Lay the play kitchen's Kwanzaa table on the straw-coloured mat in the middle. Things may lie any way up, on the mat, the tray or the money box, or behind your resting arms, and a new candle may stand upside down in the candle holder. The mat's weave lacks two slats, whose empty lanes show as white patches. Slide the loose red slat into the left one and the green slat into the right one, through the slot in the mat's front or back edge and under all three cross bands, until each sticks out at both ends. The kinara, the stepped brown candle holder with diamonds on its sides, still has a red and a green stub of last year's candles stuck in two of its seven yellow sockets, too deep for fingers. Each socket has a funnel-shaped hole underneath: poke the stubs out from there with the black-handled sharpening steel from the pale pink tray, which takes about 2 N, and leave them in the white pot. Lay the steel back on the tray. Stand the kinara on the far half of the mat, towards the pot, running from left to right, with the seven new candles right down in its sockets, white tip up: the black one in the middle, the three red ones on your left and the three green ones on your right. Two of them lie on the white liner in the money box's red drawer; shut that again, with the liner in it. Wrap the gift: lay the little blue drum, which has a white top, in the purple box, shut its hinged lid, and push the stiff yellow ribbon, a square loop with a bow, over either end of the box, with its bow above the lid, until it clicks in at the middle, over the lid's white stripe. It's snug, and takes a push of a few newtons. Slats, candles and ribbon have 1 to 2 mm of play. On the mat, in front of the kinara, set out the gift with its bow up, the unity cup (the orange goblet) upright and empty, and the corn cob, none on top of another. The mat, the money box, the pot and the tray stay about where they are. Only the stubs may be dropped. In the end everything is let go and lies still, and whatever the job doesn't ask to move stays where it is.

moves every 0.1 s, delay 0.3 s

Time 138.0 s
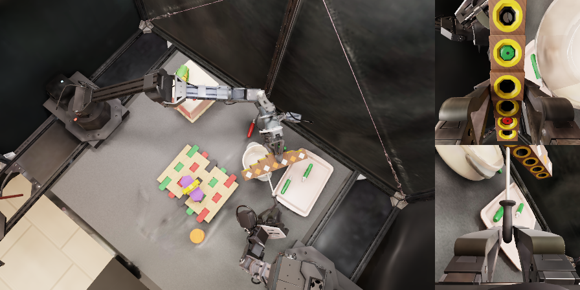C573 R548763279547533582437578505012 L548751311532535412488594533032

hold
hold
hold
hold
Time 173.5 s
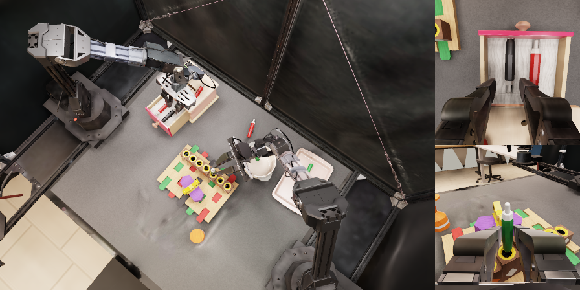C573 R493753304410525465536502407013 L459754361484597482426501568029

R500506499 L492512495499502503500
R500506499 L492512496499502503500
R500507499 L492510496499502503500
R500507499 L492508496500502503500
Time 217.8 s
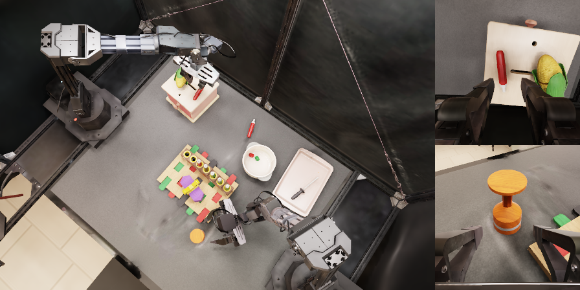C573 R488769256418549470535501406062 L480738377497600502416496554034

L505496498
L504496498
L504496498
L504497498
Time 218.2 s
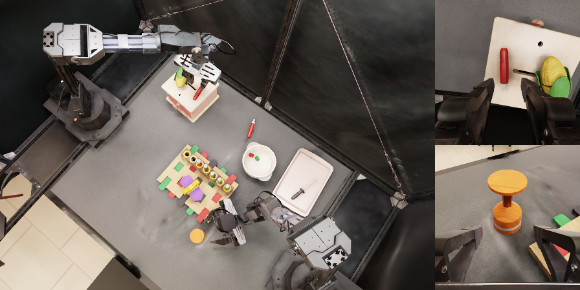C573 R488769256418549470535501406062 L481739377498600500413498549034

L503496498
L502496498
L501497499
L501498499
L501498499
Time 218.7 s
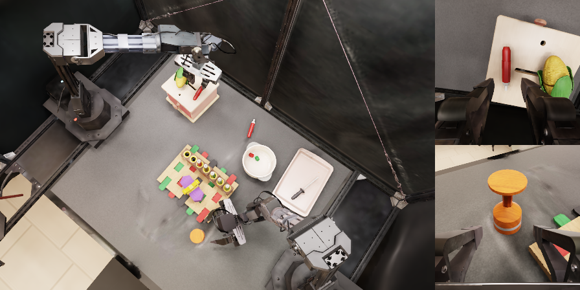C573 R488769256418550470535501406062 L482739377499600500413499549034

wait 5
R497502499 L500504500
R494503499 L500507501
R487508496 L500515501
R481510494 L498524501
R479511493 L496530501
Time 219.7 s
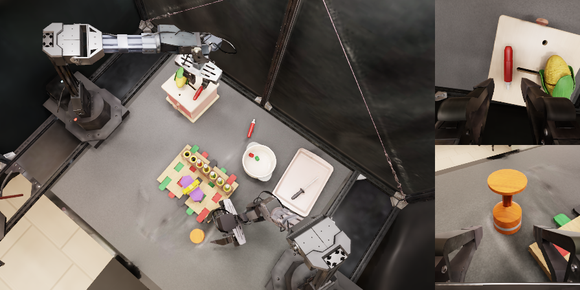C573 R488770256418550470534500406062 L483739377500600501413500549034

R480510494 L494532501500501503500
R485507497 L494527501499501504500
R489505499 L494522501499501504500
R494502501 L494516501499501504500
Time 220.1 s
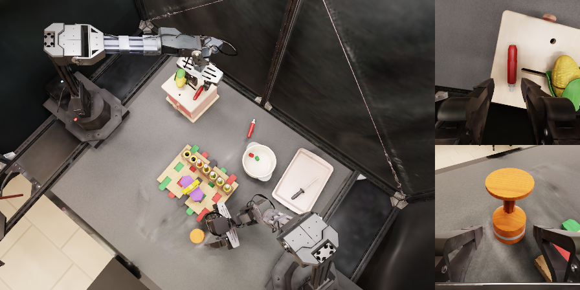C573 R482774253419550470535500406062 L484744377503600501413502549034

R496500501 L493513501500500503500
R497499502 L493511501500500503500
R498499501 L493510501500500503500
R498499501 L493509501499500504500
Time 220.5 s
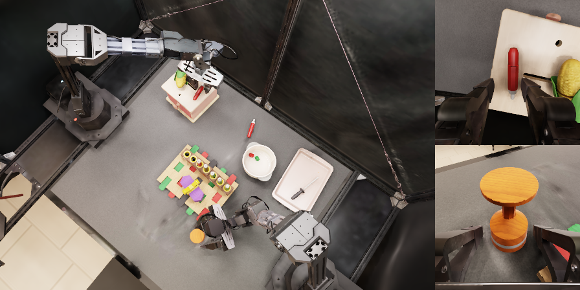C573 R480775253419550470535500406062 L484747377503600501413502550034

R498499501 L493509501499500503500
L494508501
L496505501
L498503502
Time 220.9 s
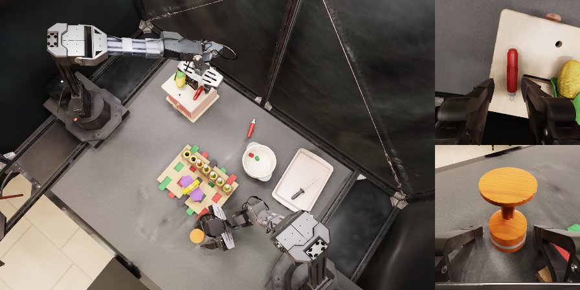C573 R480775253419550470535500406062 L484748377502600501413501550034

L499501502
hold
hold
hold
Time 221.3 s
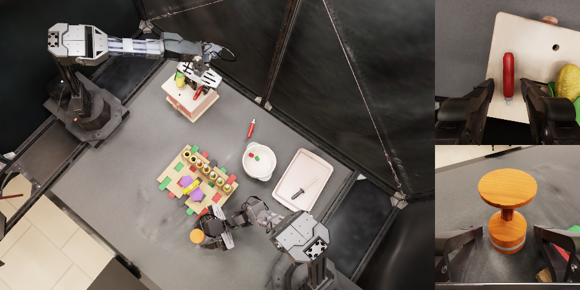C573 R479775253418550470535500406062 L483749377500600500413500550034

hold
R500499501500500500460 L501500500500500500465
R500500501500501500460 L500500500501500500465
R500499501500501500460 L500500500500500500479
R500499500500500500460 L501500500500500500487
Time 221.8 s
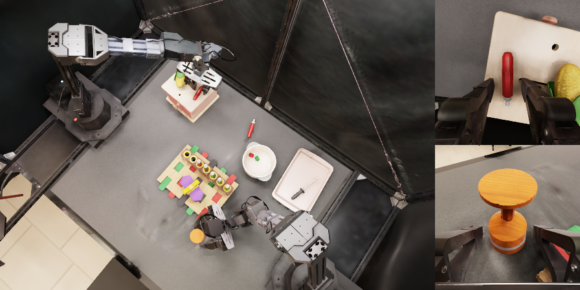C573 R479775253418550470535500406056 L482749377500600500413500549028

R500499500500500500460 L500500500500500500487
R501500499500500500460 L500499500500500500487
R500496500 L501497500
R500493500 L500494500
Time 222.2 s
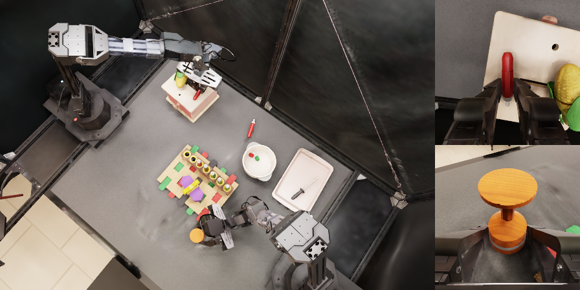C573 R479775253418550471534501406045 L482750377500600500413500550013

R499482498499498500490 L501481500501500501490
R499472496499497500490 L504469500502500500490
R497463485501488498490 L501459498510498503490
R496459476503481496490 L498454494516497506490
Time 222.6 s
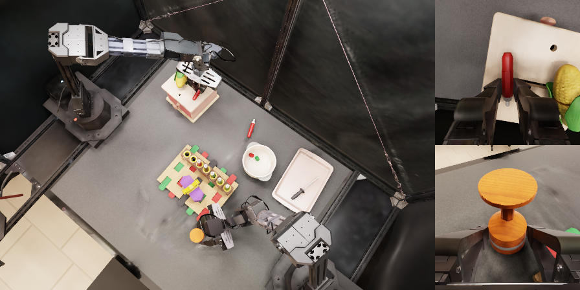C573 R479773253418549470535501406045 L482749377499600500413499550013

R501469467509471491490 L493462490528497506490
R506480463513465488490 L488473489537496506490
R512494470518463484490 L490484489543498500490
R516503478521463481490 L493491490545501496490
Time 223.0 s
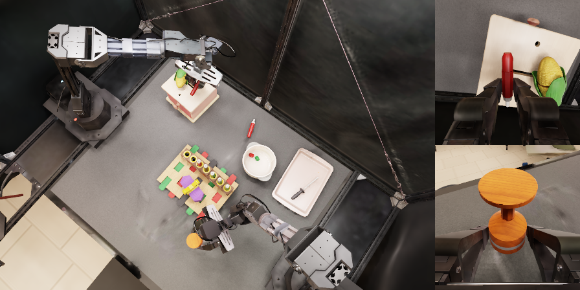C573 R478760246429555456552500415045 L479738377488598517412482544013

R516508493525466480490 L498496487545506490490
R515510505529468481490 L502496485543510485490
R509508518533471483490 L508494477539517480490
R504505527535473484490 L512493470535522477490
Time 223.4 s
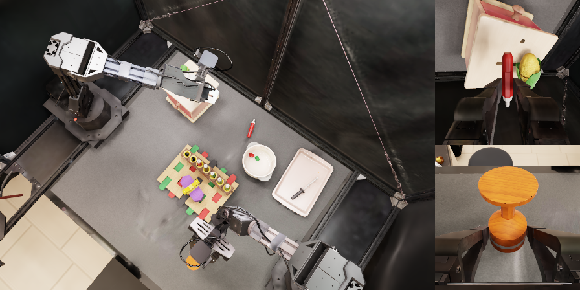C573 R483759237461575447581501441045 L477735373489581558410467529013

R494500536538475487490 L514494460530527475490
R487497541539477489490 L514496452526531475490
R474493542541479493490 L511500443520535476490
R465490543542479496490 L508504437516538477490
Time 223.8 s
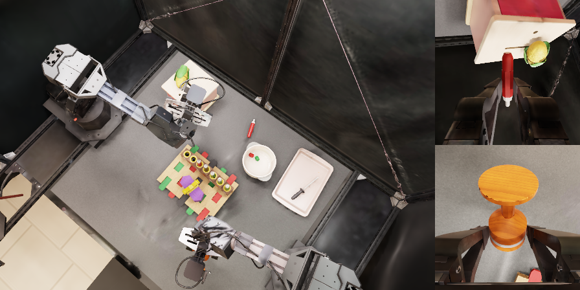C573 R487762243494596474596498472045 L479734365518547587408476532013

R457496534539480500490 L502511432510540480490
R453502528536481503490 L496516429507542483490
R462515517525486504490 L490525435504539487490
R473525509516489503490 L485533441502535491490
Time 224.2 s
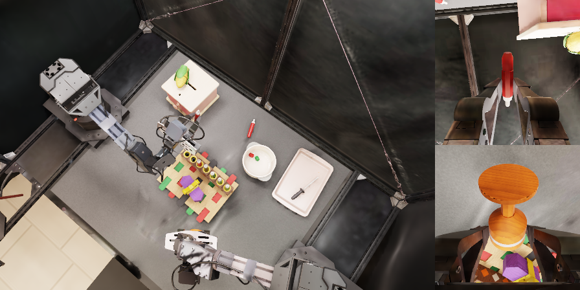C573 R479759256504598522600497496045 L482735345562516577423493563013

R484523505508494502490 L486537459501525496490
R494519502503497500490 L488537473501517498490
R499511501 L493528488501509499490
R500507500 L496519495502504500490
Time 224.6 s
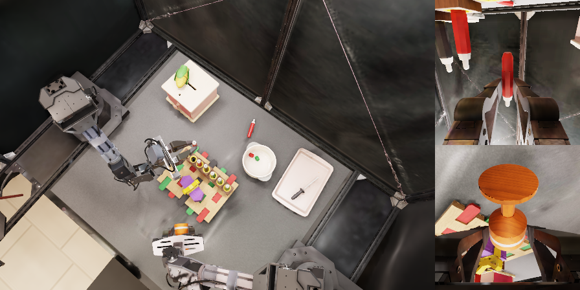C573 R467764261495588548599500510045 L480744324590502544456501590013

R500504500 L497508499
R500504500 L497502500
R501504500 L498499499
R501504500 L498499499
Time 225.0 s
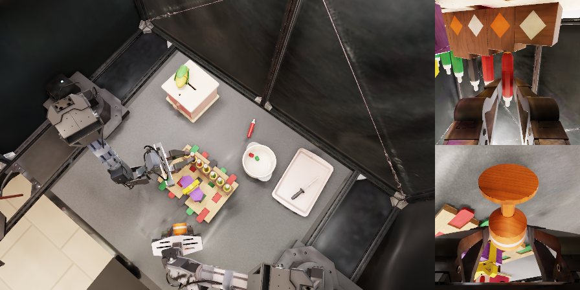C573 R466767262495587549599500512045 L478754319594502534466500594013

R500503500 L498499499
L497499500
L498499499
L498499499
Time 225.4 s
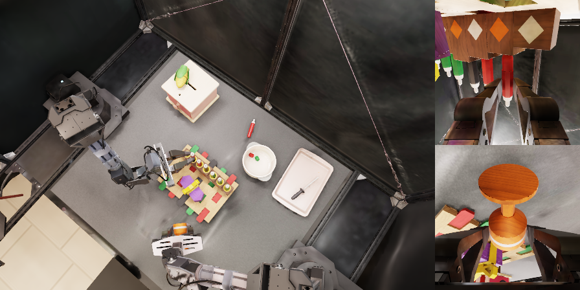C573 R466767262495587549599499512045 L478754319594502534466500594013

hold
hold
hold
hold
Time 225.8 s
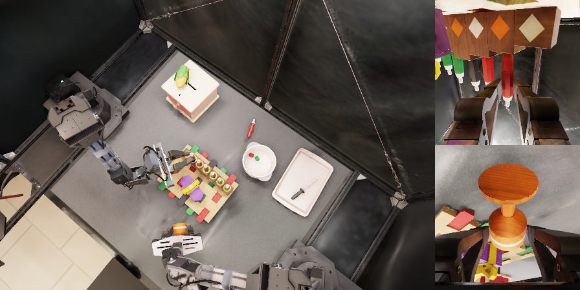C573 R466768262495587549599499512045 L477754319594501534466500594013

R499502500 L500500500
R499504501 L500501500
R499505501
R499505501 L500502500
R500506501500499501490
R500506501 L500501500
R500506502 L500501500
